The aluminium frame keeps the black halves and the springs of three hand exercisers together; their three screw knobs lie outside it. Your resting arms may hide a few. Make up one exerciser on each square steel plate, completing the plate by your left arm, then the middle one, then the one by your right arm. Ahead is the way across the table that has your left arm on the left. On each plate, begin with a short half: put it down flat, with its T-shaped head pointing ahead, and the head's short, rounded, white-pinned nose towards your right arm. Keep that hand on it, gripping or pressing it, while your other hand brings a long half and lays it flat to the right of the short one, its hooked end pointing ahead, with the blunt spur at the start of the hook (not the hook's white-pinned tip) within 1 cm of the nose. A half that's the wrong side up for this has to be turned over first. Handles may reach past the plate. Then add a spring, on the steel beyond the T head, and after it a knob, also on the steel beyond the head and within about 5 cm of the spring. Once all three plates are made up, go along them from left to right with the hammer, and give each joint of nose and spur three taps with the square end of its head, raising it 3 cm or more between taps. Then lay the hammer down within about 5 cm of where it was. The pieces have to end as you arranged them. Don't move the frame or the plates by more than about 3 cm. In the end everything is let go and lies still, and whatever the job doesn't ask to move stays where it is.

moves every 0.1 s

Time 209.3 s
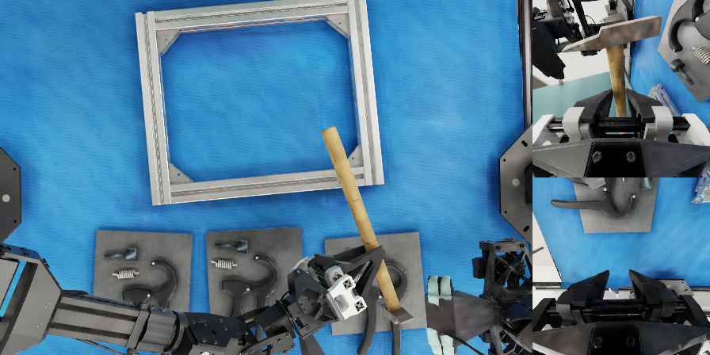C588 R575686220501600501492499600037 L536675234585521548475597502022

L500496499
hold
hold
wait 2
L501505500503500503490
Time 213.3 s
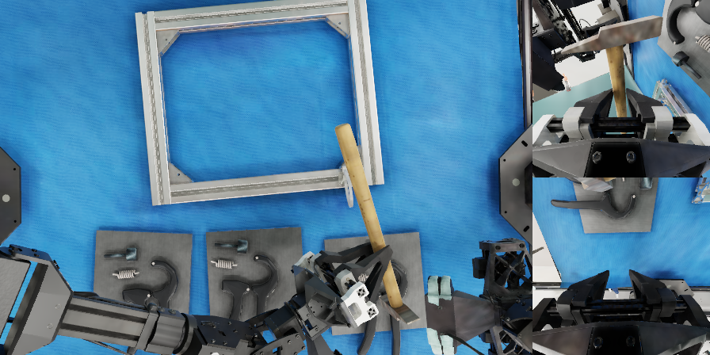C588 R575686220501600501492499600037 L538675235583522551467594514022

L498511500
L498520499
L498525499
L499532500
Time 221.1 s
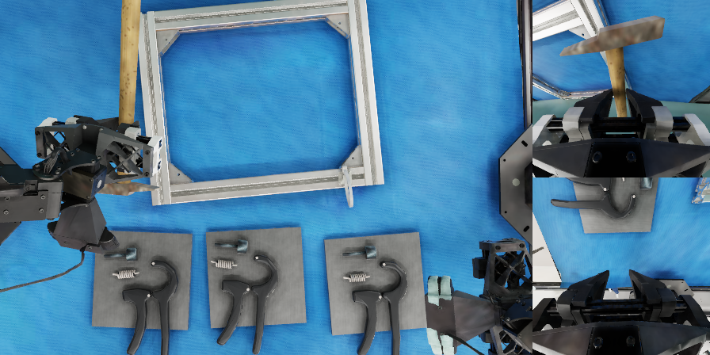C588 R575686220501600501492499600037 L449682278514590541402508517022

L467539504493498517490
L464542503491498519490
L460543503491498520490
L470534502493498515490
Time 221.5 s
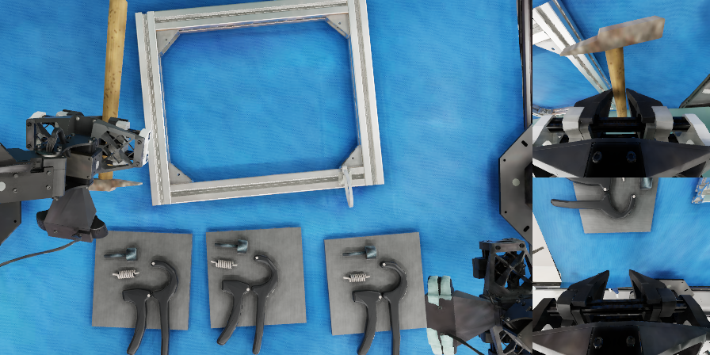C588 R575686220501600501492499600037 L441690280502594534401496516022

L474533500493498515490
L477534499492498515490
L476535500491498516490
L479530500493498514490
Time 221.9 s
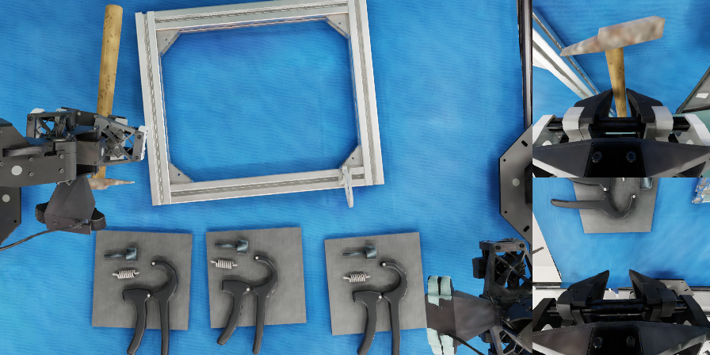C588 R575686220501600501492499600037 L437696280492596527402488515022

L483526498494498512490
L485524498495499511490
L488522498496499510490
L490521499497499507490
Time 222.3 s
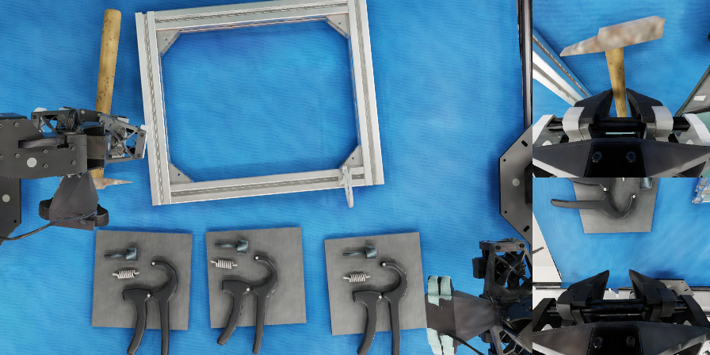C588 R575686220501600501492499600037 L436699280487596525403483515022

L492520499498499505490
L494520499499499503490
L494520499499499503490
L490519498498500505490
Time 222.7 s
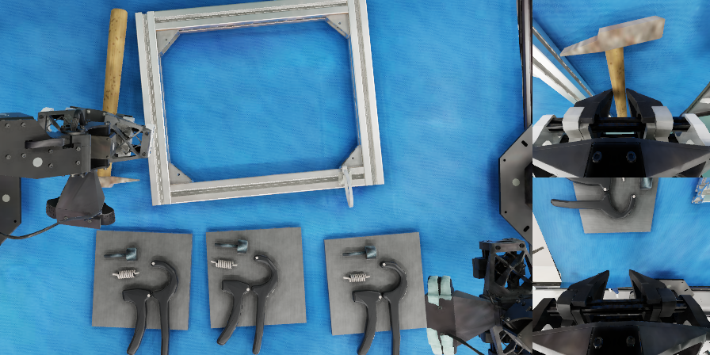C588 R575686220501600501492499600037 L438701281491596525402486515022

L487518497498500506490
L486516497497499507490
L485516497497499507490
L485516497498499507490
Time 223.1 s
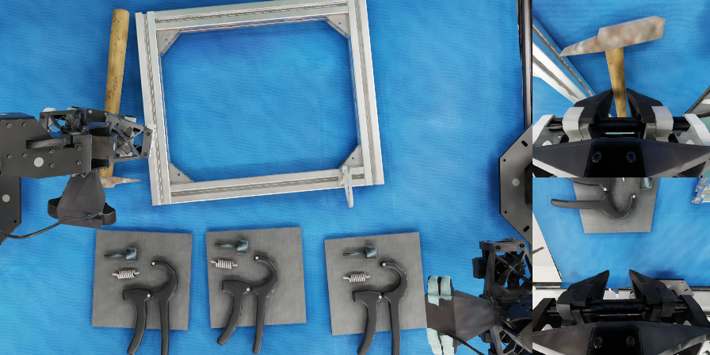C588 R575686220501600501492499600037 L438702281490596525402486515022

L485516497498499508490
L488512498498500506490
L491507498499500504490
L495504499
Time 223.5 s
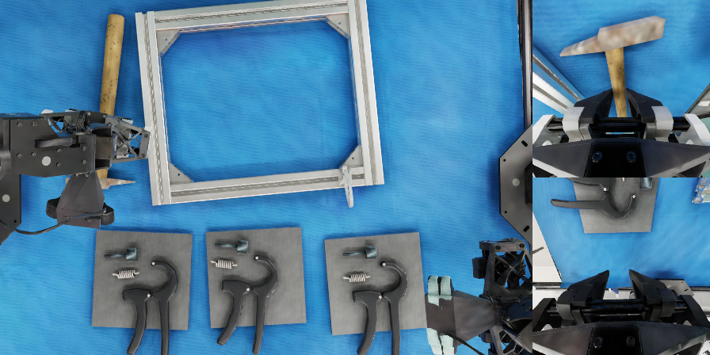C588 R575686220501600501492499600037 L435705280485596524403482515022

L498502499
hold
hold
hold
hold
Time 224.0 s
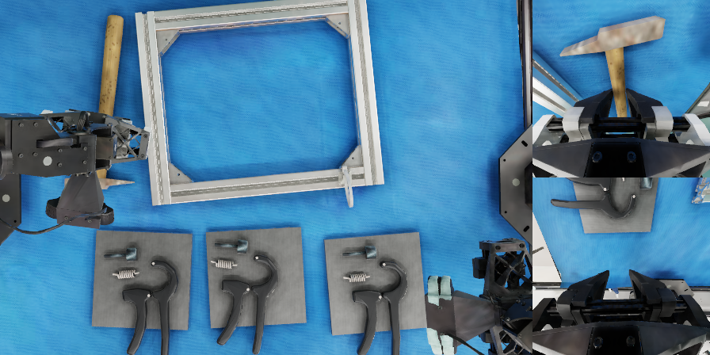C588 R575686220501600501492499600037 L435705280485596524403481515022

L499500500500500500521
L500500500500500500521
L500499500500500499517
hold
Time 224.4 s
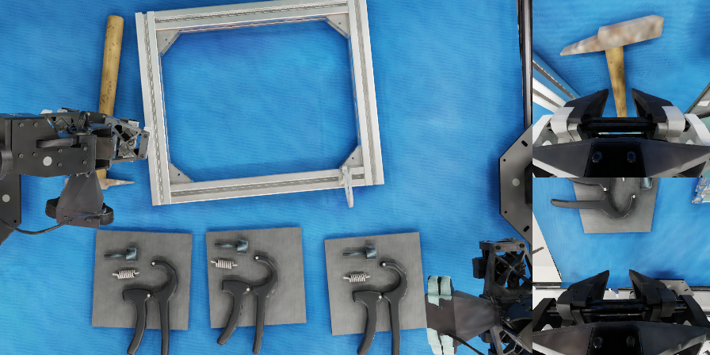C588 R575686220501600501492499600037 L435705280485596524403481515041

hold
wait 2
L505492499500500498500
L509484499501500497500
L509472498500500497500
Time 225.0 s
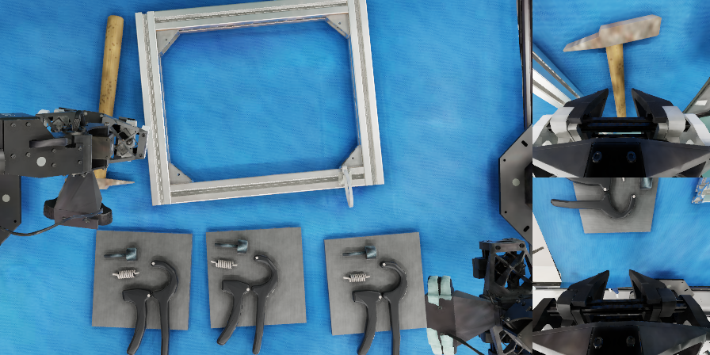C588 R575686220501600501492499600037 L435702280486596524403482514042

L510463496499501497500
L507458497494501495500
L505455499490501493500
L503462503486499491500
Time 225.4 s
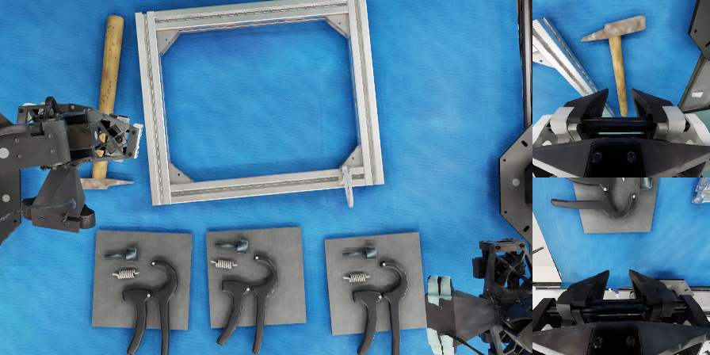C588 R575686220501600501492499600037 L436690279490598518402487518042

L502469505483498490500
L501485504486498493500
L501495502491498496500
L500501499494499498500
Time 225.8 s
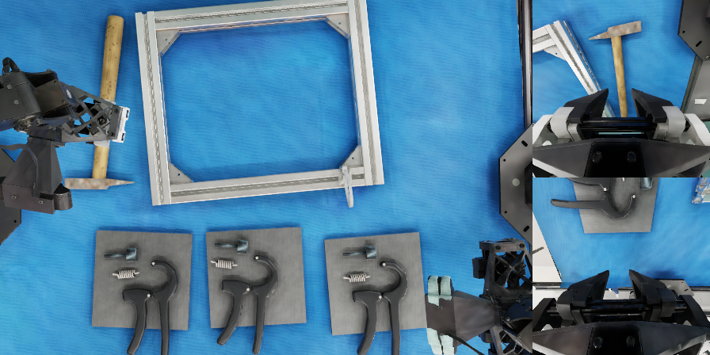C588 R575686220501600501492499600037 L435684280498600501402498518042

L501501499496500499500
hold
hold
hold
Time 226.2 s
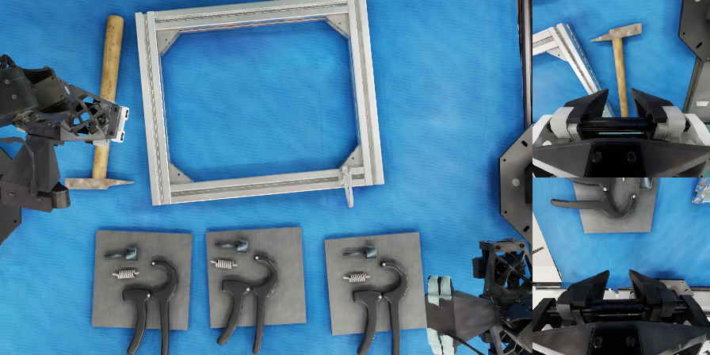C588 R575686220501600501492499600037 L435684280499600499402499518042

hold
hold
hold
hold
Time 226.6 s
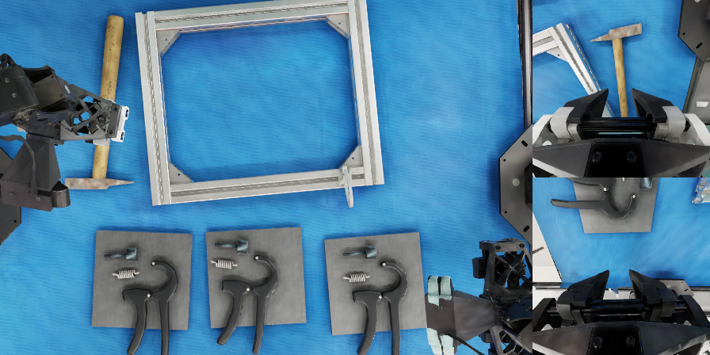C588 R575686220501600501492499600037 L435684280499600499402499518042

hold
hold
hold
hold
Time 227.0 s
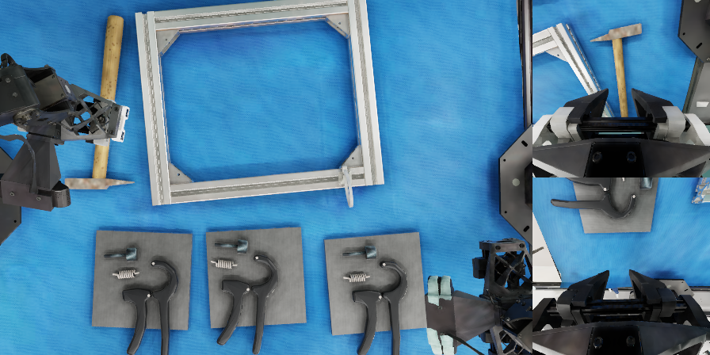C588 R575686220501600501492499600037 L435684280499600499402499518042

hold
hold
hold
hold
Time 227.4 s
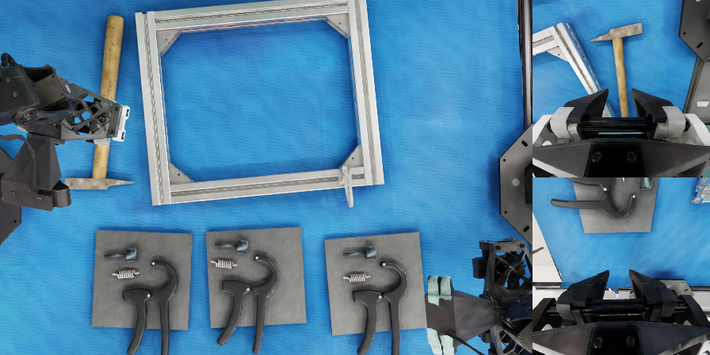C588 R575686220501600501492499600037 L435684280499600499402499518042

hold
hold
hold
hold
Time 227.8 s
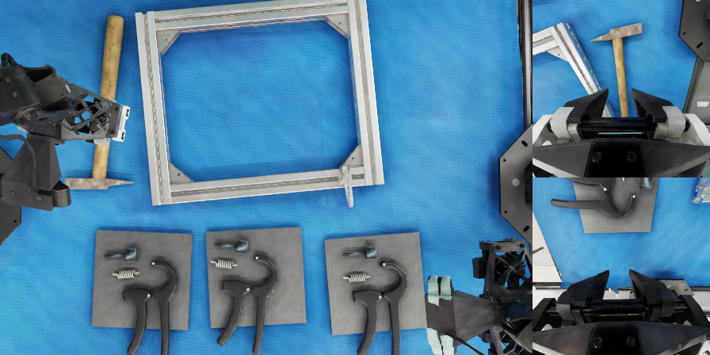C588 R575686220501600501492499600037 L435684280499600499402499518042

done
